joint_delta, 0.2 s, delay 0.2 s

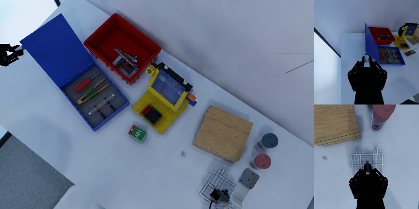R joints 77 62 -89 -92 122 47 -43, 505 -328 38, 35 0 -94, 2 -100 0, 10. L joints -64 101 81 -94 -90 10 -23, 467 492 176, 83 -26 -50, -23 -97 13, 17. Camera 383 -143 1030, 23 17 -96, 60 -80 0

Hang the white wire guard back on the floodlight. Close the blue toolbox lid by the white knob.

R500500500500500501500490 L479527483442382578495483
